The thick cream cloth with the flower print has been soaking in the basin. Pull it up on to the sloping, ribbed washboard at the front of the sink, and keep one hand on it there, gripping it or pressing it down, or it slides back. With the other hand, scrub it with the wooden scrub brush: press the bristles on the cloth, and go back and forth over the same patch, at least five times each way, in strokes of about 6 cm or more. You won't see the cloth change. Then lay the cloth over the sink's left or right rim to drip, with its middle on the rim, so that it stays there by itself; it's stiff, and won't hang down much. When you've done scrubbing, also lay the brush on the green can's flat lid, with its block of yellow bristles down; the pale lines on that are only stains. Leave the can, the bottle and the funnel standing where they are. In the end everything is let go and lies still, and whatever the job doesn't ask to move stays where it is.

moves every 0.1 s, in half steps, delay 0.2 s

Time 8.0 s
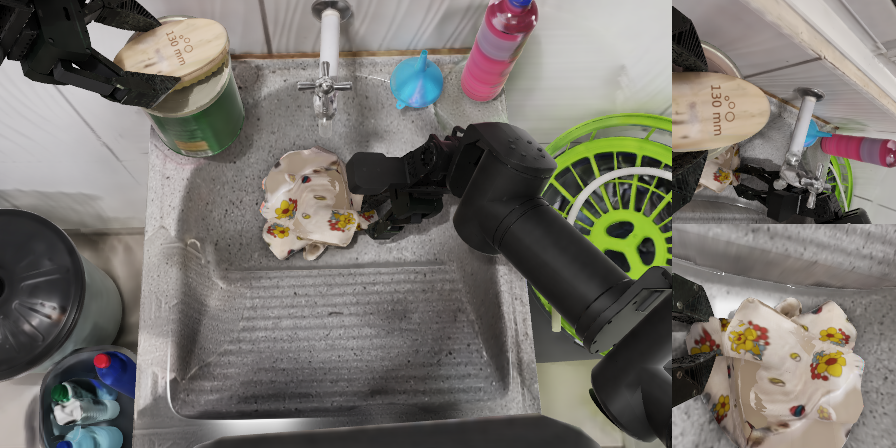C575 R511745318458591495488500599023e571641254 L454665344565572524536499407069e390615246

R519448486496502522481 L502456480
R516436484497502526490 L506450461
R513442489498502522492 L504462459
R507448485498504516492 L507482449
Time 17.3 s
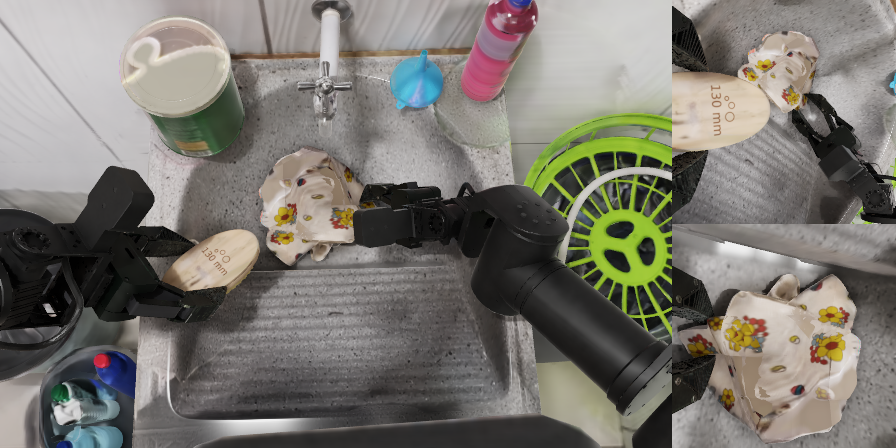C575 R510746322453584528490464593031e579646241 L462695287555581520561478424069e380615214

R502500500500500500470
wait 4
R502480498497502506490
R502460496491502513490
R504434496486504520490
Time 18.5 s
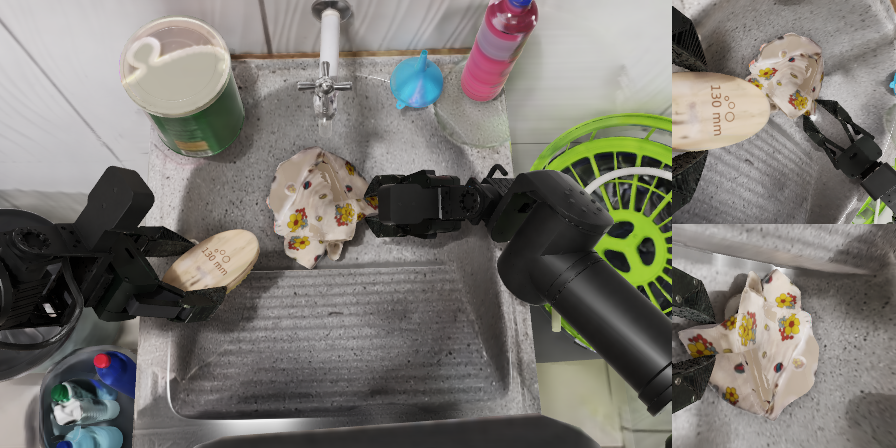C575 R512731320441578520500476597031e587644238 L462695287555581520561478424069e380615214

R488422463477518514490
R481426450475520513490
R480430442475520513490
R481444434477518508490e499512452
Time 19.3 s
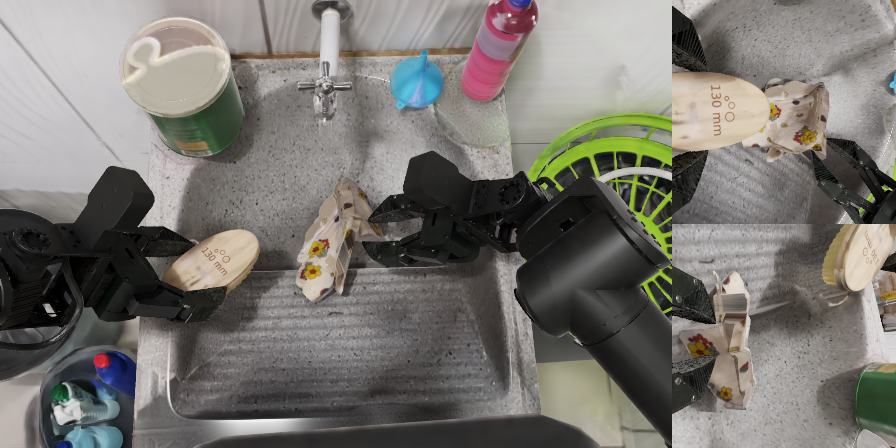C575 R509708302436576511527508596031e593645224 L462695287555581520561478424069e380615214

R485480429483512496490
R485484429486512497490
R487486427485512495490
R488488425483512496490
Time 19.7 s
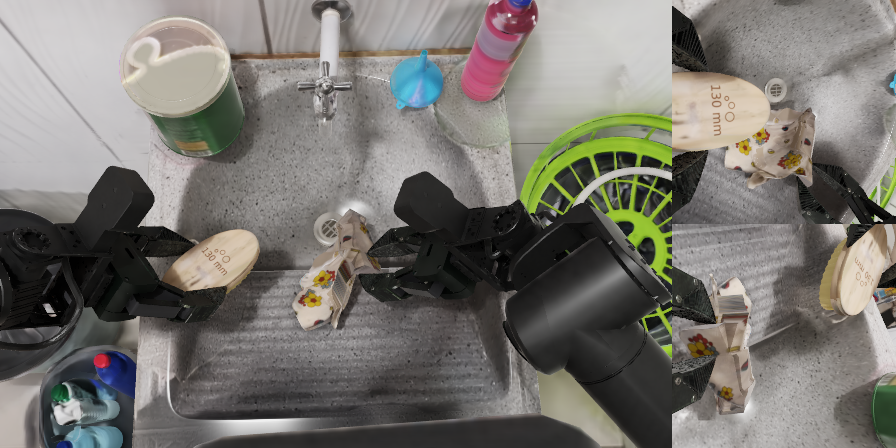C575 R509705288440580508538519590031e592647218 L462695287555581520561478424069e380615214

R495490428484510498490
R503498427484512498490
R504500441490510497490
R509506453496504500490
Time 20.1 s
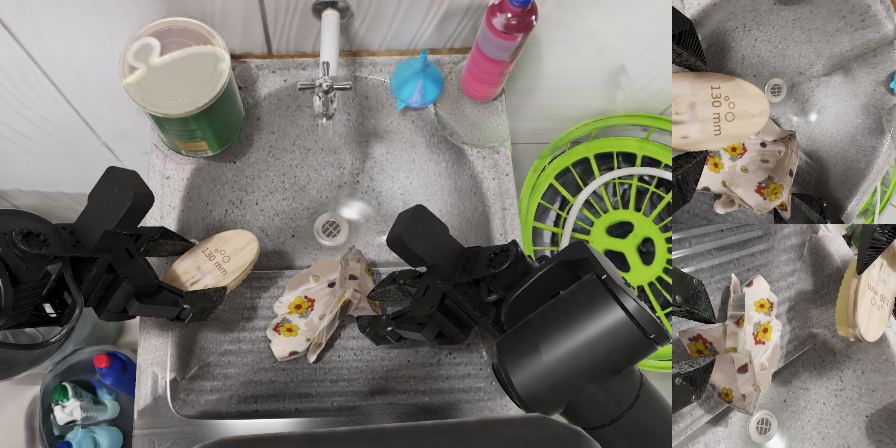C575 R509704273444583504547528584031e590648211 L462695287555581520561478424069e380615214

R518510460
R526516463
R514508476
R512508483
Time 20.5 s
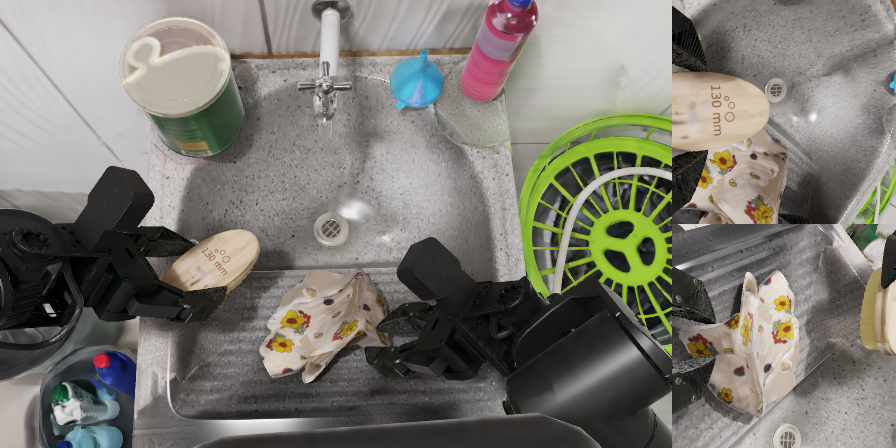C575 R512706265444583503548529582031e591647203 L462695287555581520561478424069e380615214

R513506487
R515508484
R511506487
R507504489
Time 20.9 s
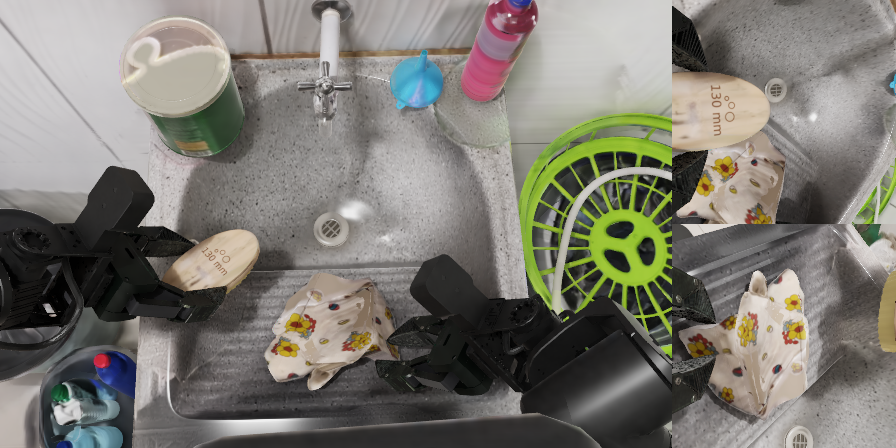C575 R515708262445583503549529582031e594645198 L462695287555581520561478424069e380615214

R505504491e494498482
R505502491e494500482
R503502490
R503504492
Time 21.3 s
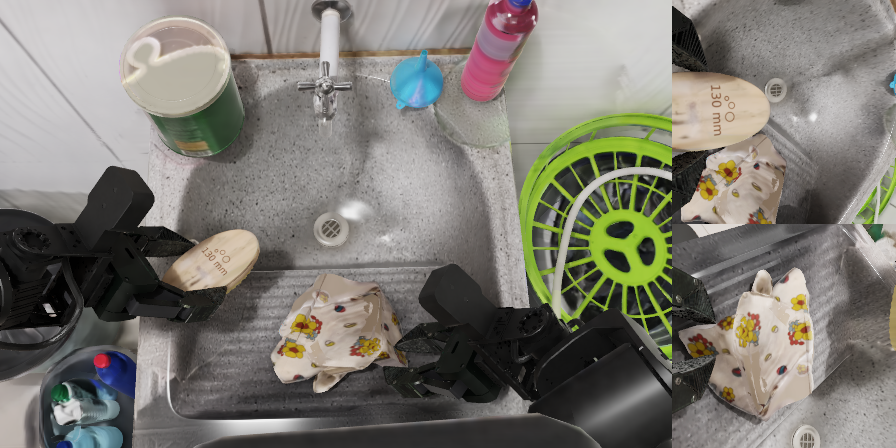C575 R517709260445583503549529582031e594644195 L462695287555581520561478424069e380615214

R502502496
hold
hold
hold
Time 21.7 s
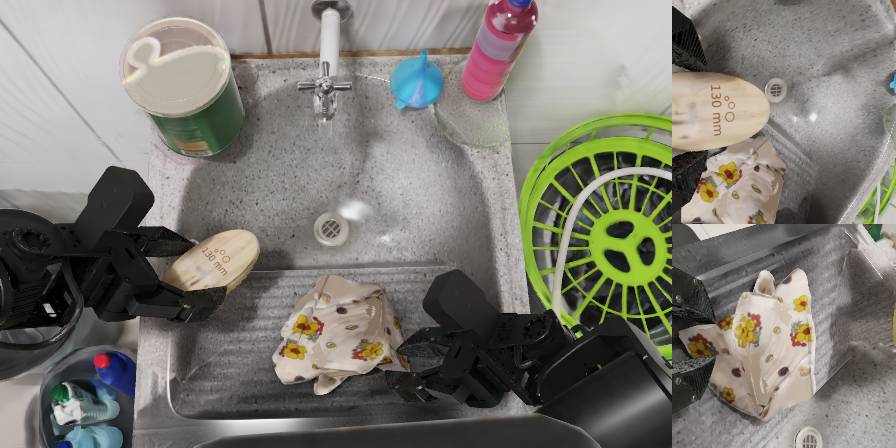C575 R518709260444583503549529582031e594643193 L462695287555581520561478424069e380616214

hold
L519502488496494502490
L540508476492488505490
L565506467490486503490
L571506469490484505490
L568506473490486503490
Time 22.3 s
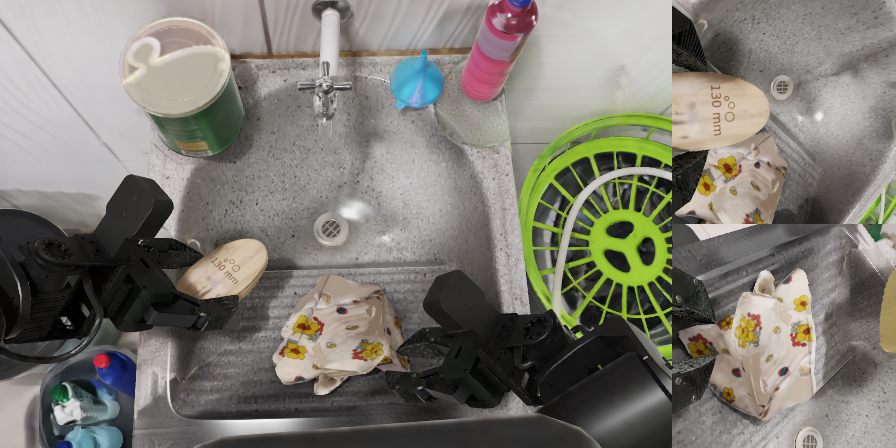C575 R518709259444583503549529582031e594643193 L468697282550585520568476430069e386624215

L568506473490486503490
L565510471488484505490e558550514
L567508471488486503490e536528520
L555520470488484505490
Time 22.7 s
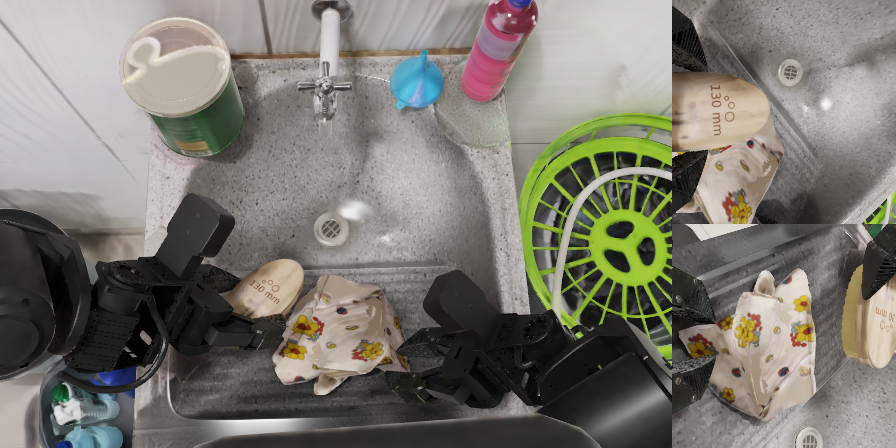C575 R518709259444583503549529582031e594643193 L482699275544588518576474441069e399638215

L563524463486482505490
L551522465488488503490
L535538468494496501490e513510493
L519558474e500502484
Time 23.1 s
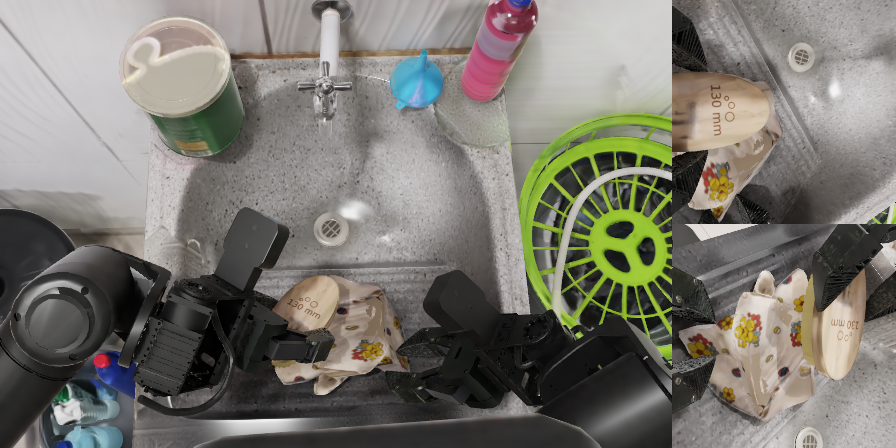C575 R518709259444583503549529582031e594643193 L491702271539591517583474450069e406644217

L526558497
L535546529
L538542542
L525530526
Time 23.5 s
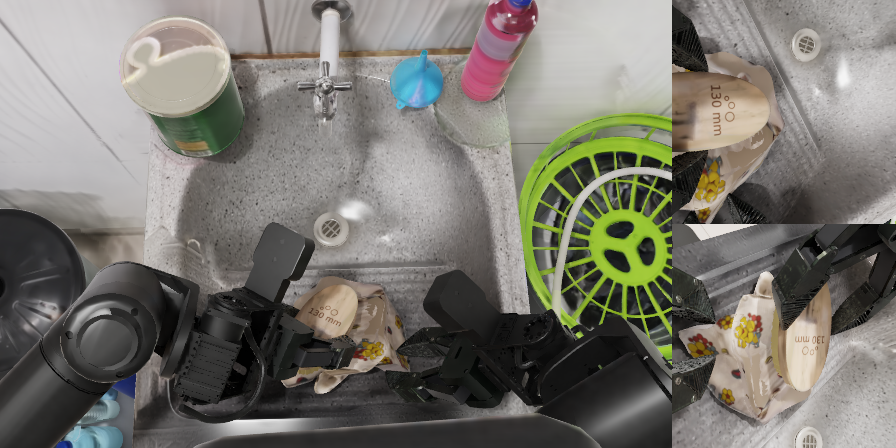C575 R518709260444583503549529582031e594643193 L498711273539590518584473452069e411646218

L523530526
L530534537
L534538543
L523530526
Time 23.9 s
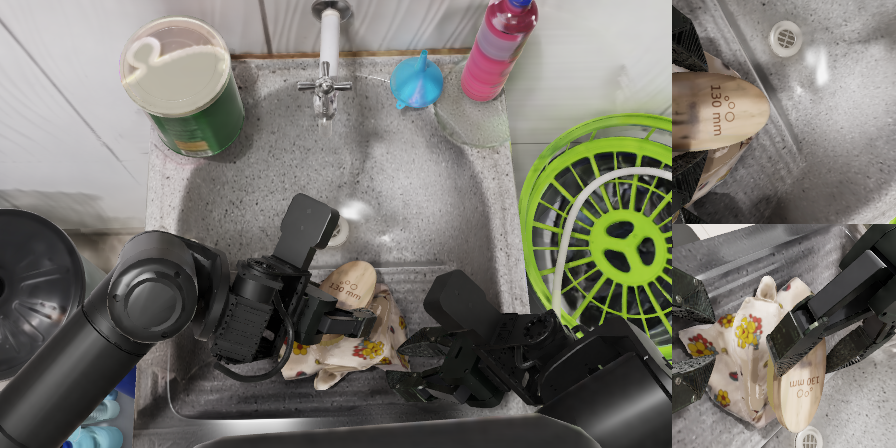C575 R518709260444583504549529582031e594643193 L505716283539590518584473452069e418648226

L492506483e488494503
L468486447e459492472
L459482430
L472492445
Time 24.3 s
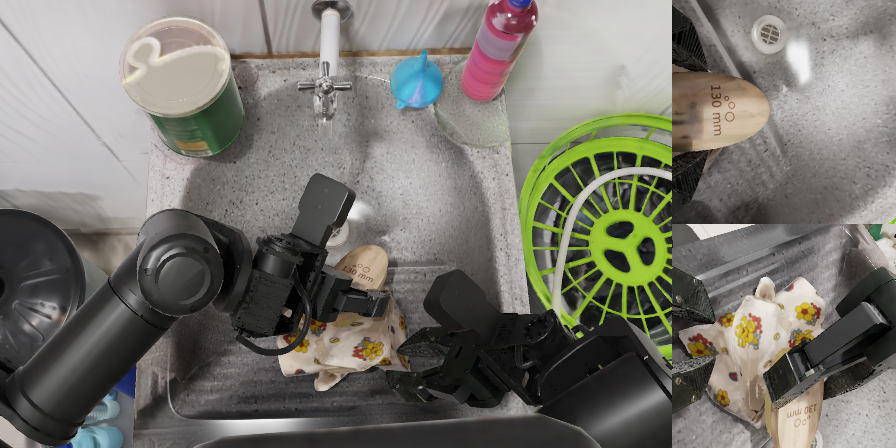C575 R518709260444583504549529582031e594643193 L505716283539590518584473452069e419648228

L472492445
L465484435
L460482428
L470490441
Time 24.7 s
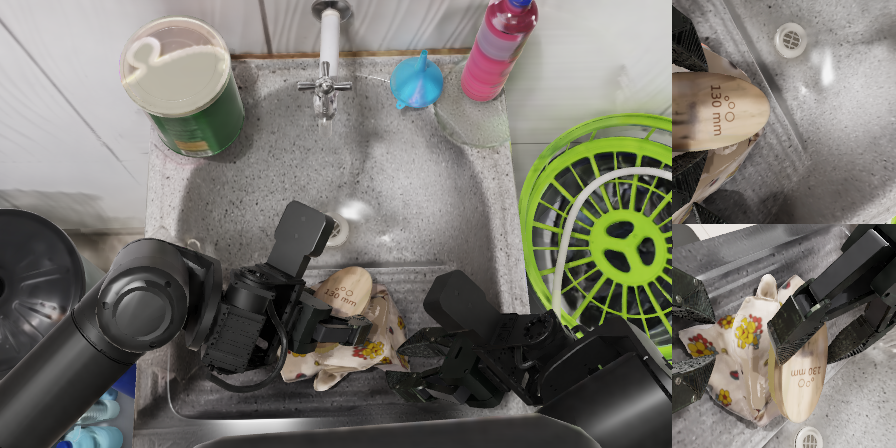C575 R518709259444583503549529582031e594643193 L499711275539590518584473452069e412647222

L499516486
L525534524
L534540541
L523530524
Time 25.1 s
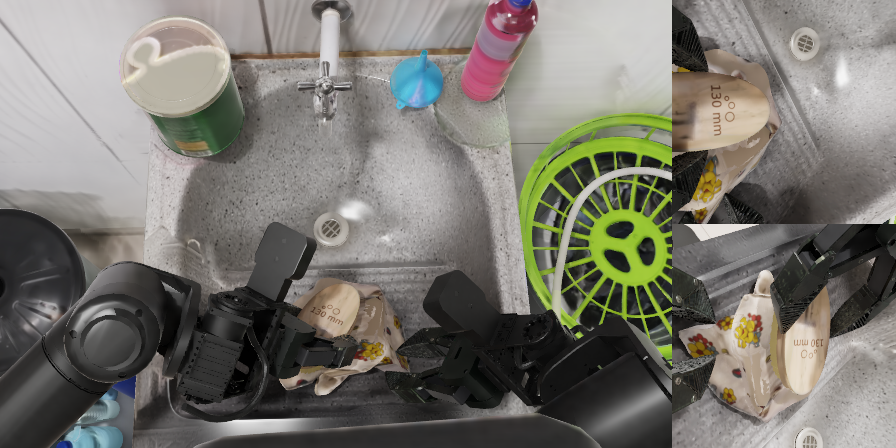C575 R518709259444583503549529582031e594643193 L499711274539590518584473452069e410646219

L523530526
L530536535
L534540543
L523530526
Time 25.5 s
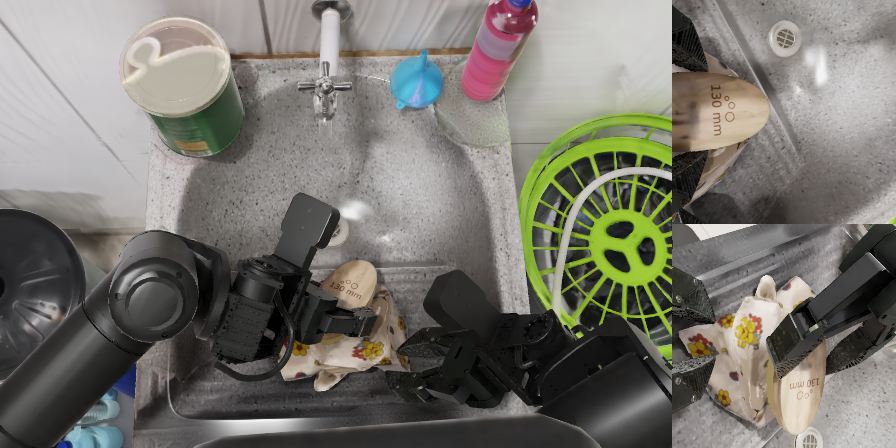C575 R518709260444583503549529582031e594643193 L505716283539590518584473452069e417648226

L492506481
L468486445
L459482428
L470492443
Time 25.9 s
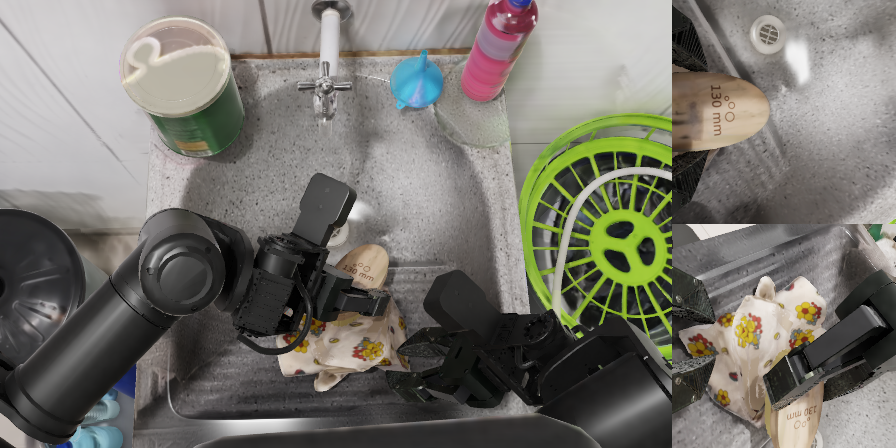C575 R518709260444583503549529582031e594643193 L505716284539590518584473452069e419648229

L470492443
L465486433
L460482426
L470490441
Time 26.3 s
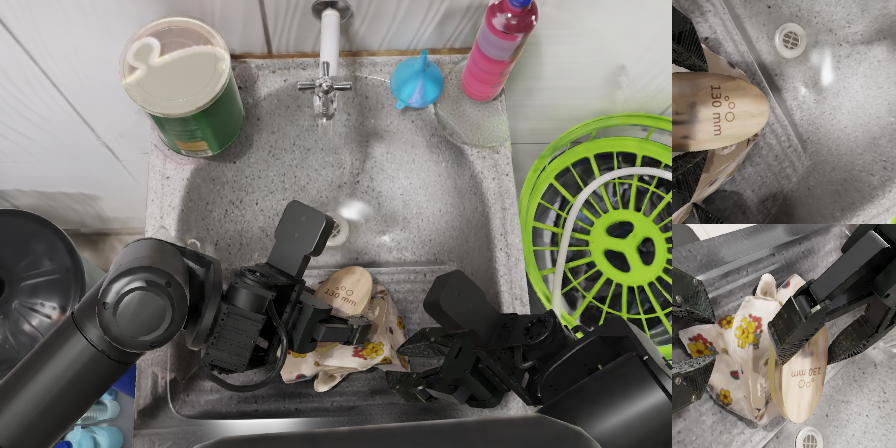C575 R518709259444583503549529582031e594643193 L499711275539590518584473452069e412647222

L499516486
L524536522
L534542541
L523532524
